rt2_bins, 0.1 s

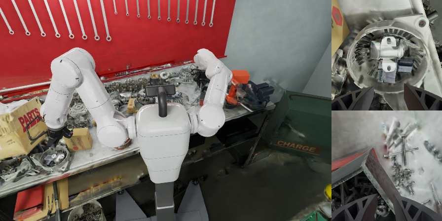R 586 -363 177, 10 -10 -99, 80 60 2, 16. L 146 559 171, 9 36 -93, -99 17 -3, 39. Camera -577 62 958, 76 -10 -65, -13 -99 0

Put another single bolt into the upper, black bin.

0 131 137 123 128 128 124 201 128 128 128 128 128 128 126
